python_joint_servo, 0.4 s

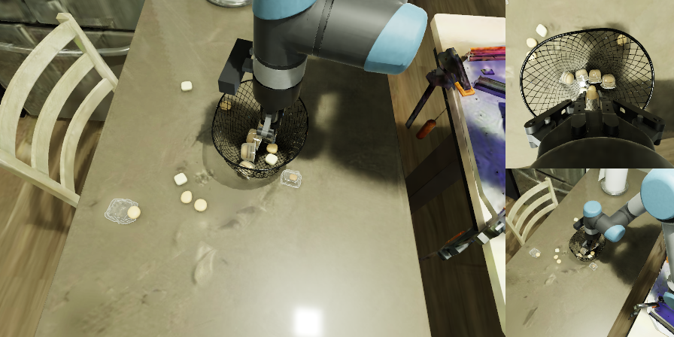R joints -194 -61 125 -153 -90 -2, 498 14 80, 0 0 -100, -21 -98 0, 22. Camera 509 361 591, 3 -46 -89, -100 -9 1
arm.servo_j([-3.385, -1.072, 2.175, -2.671, -1.572, -0.033])
arm.gripper.move(0.022)

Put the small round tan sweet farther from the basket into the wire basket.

arm.servo_j([-3.378, -0.989, 2.188, -2.767, -1.571, -0.025])
arm.gripper.move(0.034)
